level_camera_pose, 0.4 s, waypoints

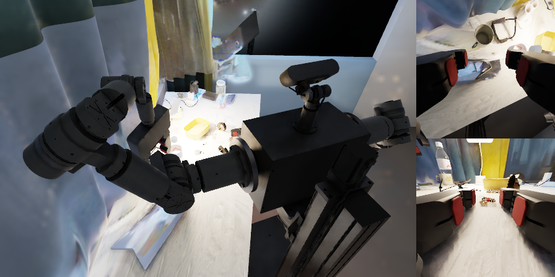R 145 960 1098, -99 7 9, 9 1 100, 74. L -224 761 721, -8 95 29, 53 -21 82, 106. Camera 981, 0 66 75, 100 0 0
R536740525401507509509501600074 L444690430492595529553479582106

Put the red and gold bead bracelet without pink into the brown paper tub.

R535741524401506509509501600074
